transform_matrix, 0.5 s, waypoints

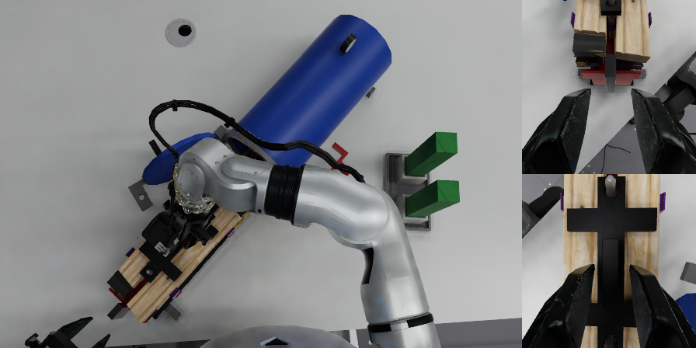R 196 130 138, -37 34 -86, 68 73 0, 27. L 68 246 142, 53 -49 -69, -68 -74 0, 32. Camera 123 12 839, 23 -1 -97, -4 -100 0
right matrix: -0.629 0.684 -0.369 0.196 0.591 0.730 0.345 0.130 0.505 -0.001 -0.863 0.138; gripper: 0.027
left matrix: 0.509 -0.678 0.531 0.068 -0.470 -0.736 -0.488 0.246 0.721 0.000 -0.693 0.142; gripper: 0.032

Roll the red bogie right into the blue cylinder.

right matrix: -0.690 0.657 -0.303 0.218 0.595 0.753 0.279 0.108 0.412 0.012 -0.911 0.174; gripper: 0.028
left matrix: 0.507 -0.679 0.531 0.068 -0.470 -0.734 -0.490 0.246 0.722 -0.001 -0.692 0.142
